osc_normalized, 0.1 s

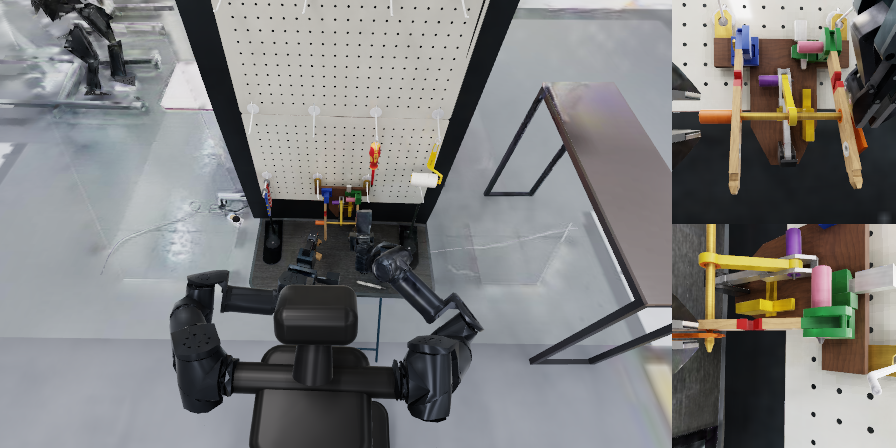R 563 -114 262, 82 2 -58, 2 -100 -1, 9. L 538 49 258, 98 -20 0, 1 2 -100, 23. Camera -149 -43 1369, 55 1 -83, 3 -100 1

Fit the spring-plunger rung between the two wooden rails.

[0.000, 0.000, 0.000, 0.000, 0.000, 0.000, 0.86, 0.000, 0.000, 0.000, 0.000, 0.000, 0.000, 0.58]
